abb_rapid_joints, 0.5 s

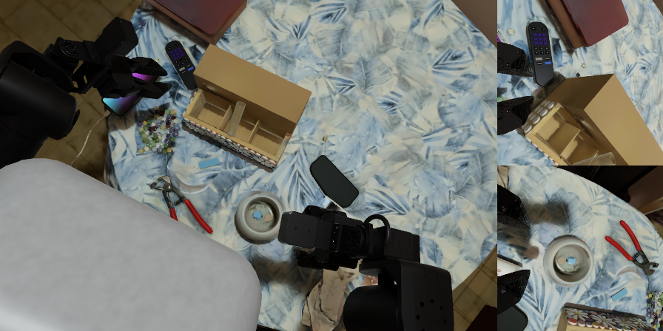R joints -31 -56 60 -135 17 36 79, 256 -112 147, -17 29 -94, 86 51 0, 56. L joints 31 13 20 -139 -21 58 -56, 314 328 116, 56 -26 -79, -43 -90 -1, 26. Camera 187 -37 917, 13 12 -98, 67 -74 0
T_ROB_R: MoveAbsJ [-31.3,-56.2,59.6,-134.6,17.3,35.7,79.0], vmax, fine, tool0;
T_ROB_R: g_MoveTo 56.0;
T_ROB_L: MoveAbsJ [30.9,13.2,20.3,-138.7,-20.7,57.9,-56.1], vmax, fine, tool0;
T_ROB_L: g_MoveTo 26.1;

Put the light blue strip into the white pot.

T_ROB_R: MoveAbsJ [-28.7,-67.2,51.2,-131.6,5.7,22.7,75.4], vmax, fine, tool0;
T_ROB_R: g_MoveTo 91.9;
T_ROB_L: MoveAbsJ [31.4,19.5,1.5,-148.1,-25.4,77.0,-47.2], vmax, fine, tool0;
T_ROB_L: g_MoveTo 24.8;
